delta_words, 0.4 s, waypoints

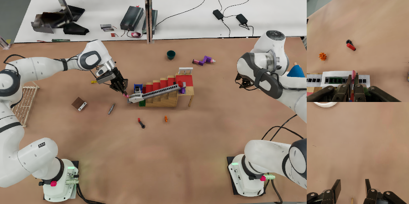R 461 920 570, 0 100 0, 15 -1 -99, 48. L -188 1081 595, 42 73 -54, -87 49 -2, 7. Camera 1206, -1 90 44, 100 1 0

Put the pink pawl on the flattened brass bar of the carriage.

R right 0 close 1 L right 4 down 2 away 1 tipaway 0 close 7
